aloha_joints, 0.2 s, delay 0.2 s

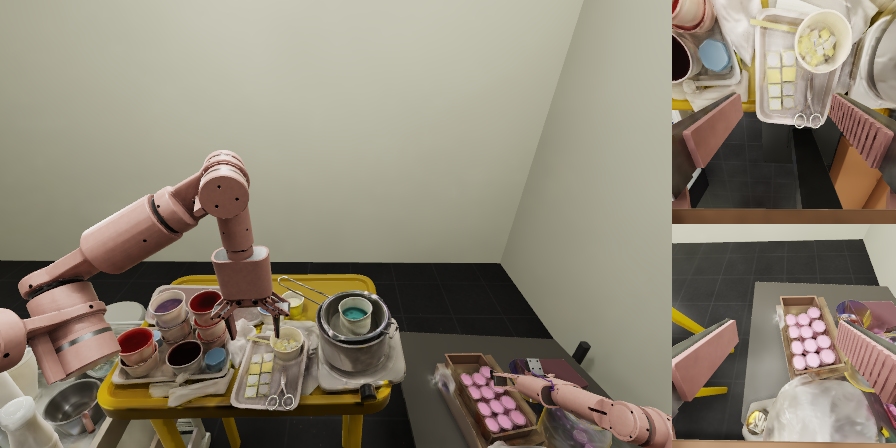R joints -103 85 115 -98 32 45 -15, 564 -439 -129, 72 3 -69, 1 -100 -4, 81. L joints -154 -97 134 -77 -49 115 -76, 474 152 122, 0 -1 -100, 5 -100 1, 75. Torso joints 81. Base. Camera 53 -1 610, 87 0 -50, 0 -100 0
[-2.680, -1.687, 2.341, -1.348, -0.852, 2.012, -1.335, 0.92, -1.793, 1.477, 2.002, -1.713, 0.555, 0.789, -0.255, 1.00, 0.081, 0.000, 0.000, 0.000]

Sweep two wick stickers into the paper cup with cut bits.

[-2.508, -1.669, 2.415, -1.549, -0.790, 2.013, -1.442, 0.65, -1.793, 1.477, 2.002, -1.713, 0.555, 0.789, -0.255, 1.00, 0.081, 0.000, 0.000, 0.000]
